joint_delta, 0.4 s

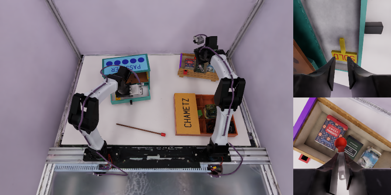R joints 0 127 114 -33 -8 -20, 577 -283 138, 68 16 -72, 36 -92 13, 13. L joints -19 100 70 -42 0 69, 361 213 77, 28 -11 -95, -96 -4 -28, 26. Camera -159 29 954, 49 3 -87, 1 -100 -2

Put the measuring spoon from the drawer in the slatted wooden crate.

R470602651435518545487 L500505519481495517501
